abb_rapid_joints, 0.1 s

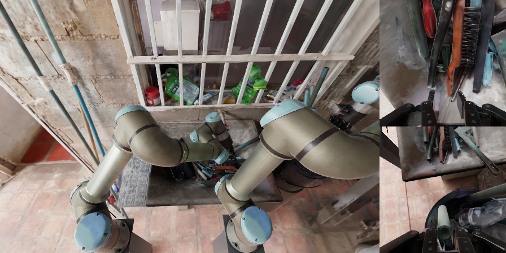R joints 25 -76 79 -82 -91 36, 348 -733 574, -8 18 -98, 98 -16 -11, 22. L joints 32 -46 87 -148 -124 32, 386 -339 322, -34 -49 -80, 94 -15 -30, 37. Camera -116 -37 1223, 64 -3 -77, -4 -100 1
T_ROB_R: MoveAbsJ [25.1,-75.9,78.7,-81.7,-90.5,35.8], vmax, fine, tool0;
T_ROB_R: g_MoveTo 21.6;
T_ROB_L: MoveAbsJ [32.2,-45.8,87.3,-148.1,-123.8,31.6], vmax, fine, tool0;
T_ROB_L: g_MoveTo 36.8;

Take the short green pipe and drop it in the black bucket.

T_ROB_R: MoveAbsJ [24.1,-68.9,74.5,-88.2,-93.5,36.5], vmax, fine, tool0;
T_ROB_R: g_MoveTo 0.5;
T_ROB_L: MoveAbsJ [31.4,-41.2,83.6,-149.7,-123.5,30.6], vmax, fine, tool0;
T_ROB_L: g_MoveTo 37.2;
